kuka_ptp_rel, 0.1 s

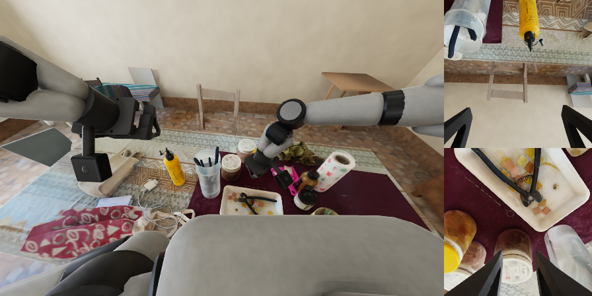R joints -76 45 -85 -114 -61 -53 -43, 359 -65 208, 7 5 -100, -59 81 0, 32. L joints 59 89 124 -126 35 -71 -99, 314 254 442, 55 -5 -84, 5 100 -3, 89. Torso joints 709. Base. Camera 63 59 649, 69 0 -72, 1 -100 0

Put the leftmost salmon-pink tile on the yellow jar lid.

R: GRIP(33.2)
L: GRIP(89.3)
SET_base({forward 2.7, left -0.3, turn_left 0.04})
